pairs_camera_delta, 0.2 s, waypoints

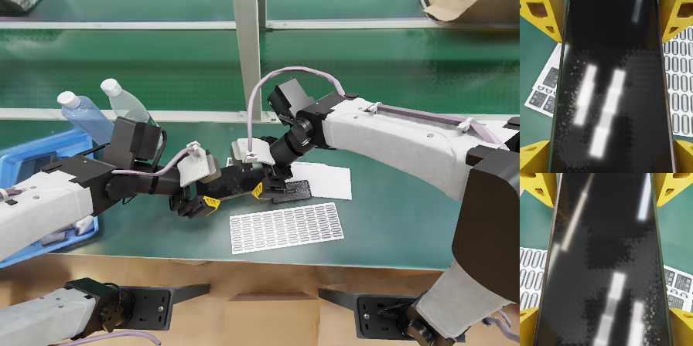R -17 6 532, -65 47 60, -26 -88 40, 77. L -111 29 522, 68 13 72, 28 87 -41, 77. Camera 579, -2 -41 -91

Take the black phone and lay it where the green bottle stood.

R: rotation rx=-0.5 ry=-0.2 rz=-0.3 grip=-41 | L: rotation rx=+0.4 ry=-0.1 rz=-0.2 grip=-42
